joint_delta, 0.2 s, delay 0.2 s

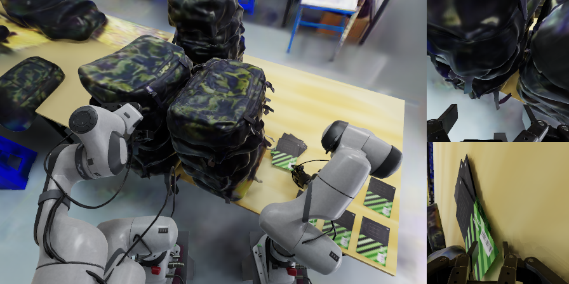R joints -38 49 -3 -132 126 122 -90, 446 -450 28, 79 20 -58, -56 -13 -82, 37. L joints 4 -63 6 -162 1 125 7, 345 298 520, 44 -3 -90, 0 -100 3, 88. Camera -126 1 1250, 53 1 -85, 1 -100 -1

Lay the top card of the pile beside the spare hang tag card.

R486492487517423499527463 L500500500500500500500501
